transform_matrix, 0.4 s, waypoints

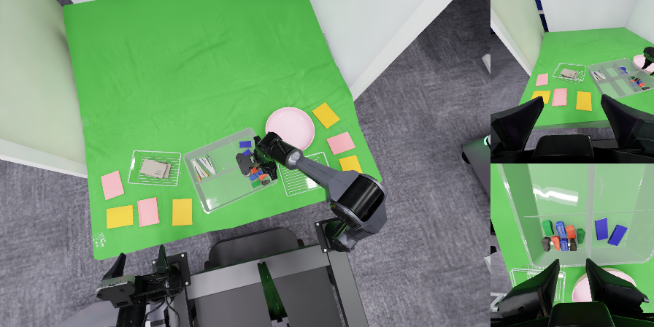R 305 -115 89, 1 0 -100, 99 14 1, 44. L 108 298 252, 86 -3 -52, -5 -100 -3, 100. Camera 142 -2 884, 22 -6 -97, -24 -97 0
right matrix: -0.137 0.991 0.007 0.305 0.991 0.137 -0.004 -0.115 -0.005 0.006 -1.000 0.089; gripper: 0.044
left matrix: 0.513 -0.054 0.857 0.108 -0.057 -0.998 -0.029 0.298 0.856 -0.033 -0.515 0.252; gripper: 0.100

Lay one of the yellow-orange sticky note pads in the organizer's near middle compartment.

right matrix: 0.407 0.914 -0.013 0.271 0.914 -0.407 0.000 -0.239 -0.005 -0.012 -1.000 0.094; gripper: 0.095
left matrix: 0.513 -0.055 0.857 0.108 -0.056 -0.998 -0.030 0.298 0.857 -0.033 -0.515 0.252
